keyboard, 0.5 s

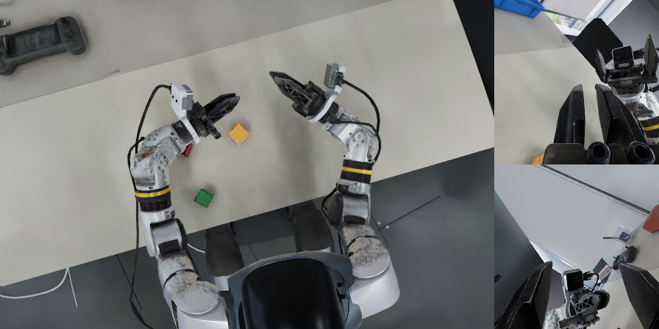R 48 777 241, -82 -34 45, -9 87 49, 61. L -36 815 214, 81 8 58, 47 -68 -56, 11. Camera 960, -1 99 10, 100 1 0

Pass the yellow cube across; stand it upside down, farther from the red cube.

L> a12 f41 s46 i4 e6 j30 z51
